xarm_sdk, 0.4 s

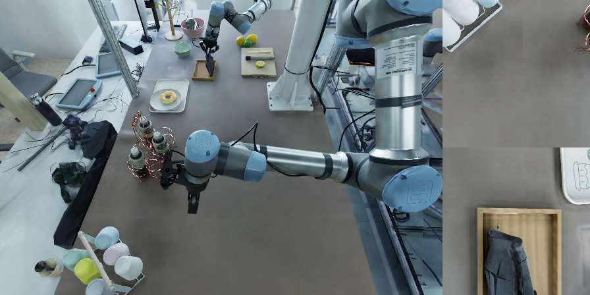R 524 -261 129, 25 -2 -97, 97 -6 25, 9. L 480 808 287, 21 0 -98, 3 -100 1, 87. Camera 351 1114 1009, 5 -58 -82, -100 -4 -3
right.set_servo_cartesian([523.5, -260.9, 129.0, 165.3, 0.2, 86.3])
right.set_gripper_position(91)
left.set_servo_cartesian([480.1, 808.1, 287.2, 179.3, -11.9, 2.1])
left.set_gripper_position(849)

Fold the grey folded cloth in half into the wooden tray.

right.set_servo_cartesian([558.7, -263.9, 116.4, 165.2, 0.1, 86.3])
right.set_gripper_position(0)
